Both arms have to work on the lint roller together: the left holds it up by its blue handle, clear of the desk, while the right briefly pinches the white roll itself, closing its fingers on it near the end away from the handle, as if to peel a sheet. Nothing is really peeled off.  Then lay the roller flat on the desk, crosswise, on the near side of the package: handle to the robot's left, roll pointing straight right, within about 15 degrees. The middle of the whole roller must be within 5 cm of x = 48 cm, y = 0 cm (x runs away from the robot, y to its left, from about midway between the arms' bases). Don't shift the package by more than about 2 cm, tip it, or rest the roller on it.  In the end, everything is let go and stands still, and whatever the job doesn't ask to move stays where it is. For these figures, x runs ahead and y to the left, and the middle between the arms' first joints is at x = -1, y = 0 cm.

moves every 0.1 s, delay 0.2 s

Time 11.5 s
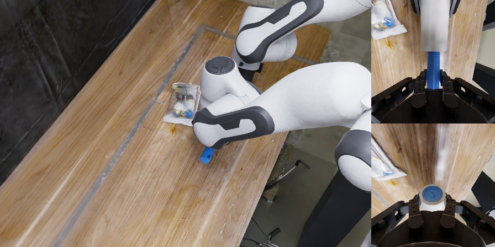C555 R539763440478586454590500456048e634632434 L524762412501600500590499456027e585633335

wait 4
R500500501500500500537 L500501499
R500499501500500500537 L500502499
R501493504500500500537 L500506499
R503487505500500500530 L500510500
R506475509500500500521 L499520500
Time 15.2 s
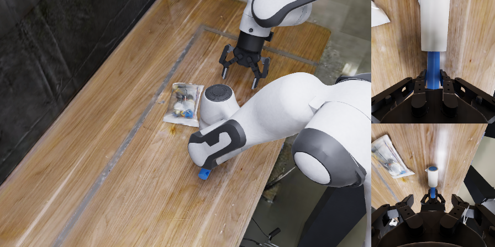C555 R544741451478587455590500456085e650628433 L524787412500600500590500456027e572643344

L500489499500500500540
L501476499500500500539
L502466499500500499530
L502456499500500499521
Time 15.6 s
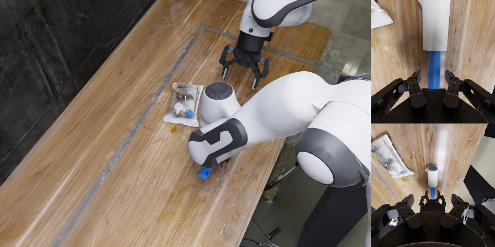C555 R544741451478587455590500456085e650628433 L524781412499600500590501456069e576640341

L502452498500500499511
L502463498
L502475498
L502493499
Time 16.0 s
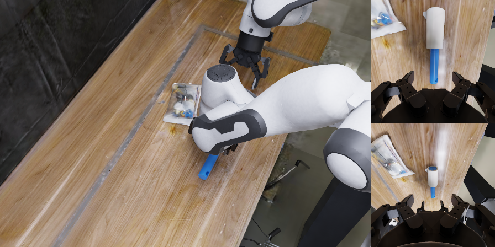C555 R544741451478587455590500456085e650628433 L524764412499600500590501456085e583634337

hold
hold
hold
hold
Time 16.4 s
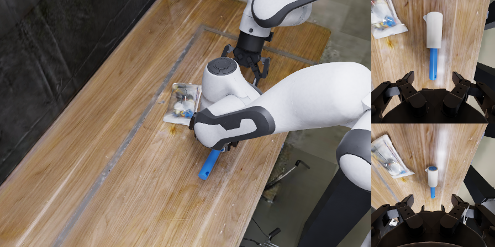C555 R544741451478587455590500456085e650628433 L524763412499600500590501456085e586633335

hold
hold
hold
hold
hold
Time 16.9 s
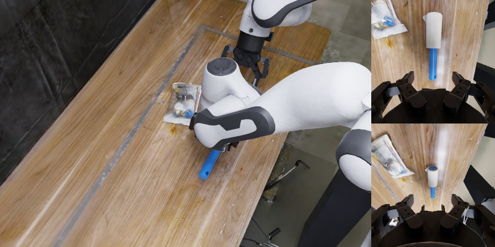C555 R544741451478587455590500456085e650628433 L524763412500600500590500456085e585633335

hold
hold
hold
hold
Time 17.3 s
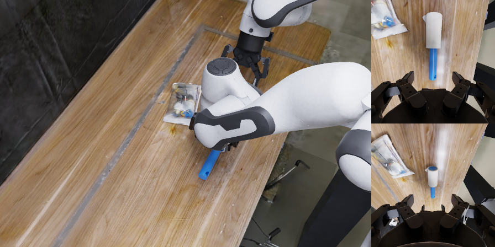C555 R544741451478587455590500456085e650628433 L524763412500600500590500456085e585633335

hold
hold
hold
hold
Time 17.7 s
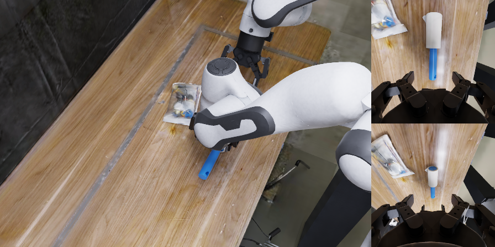C555 R544741451478587455590500456085e650628433 L524763412500600500590500456085e585633335

done
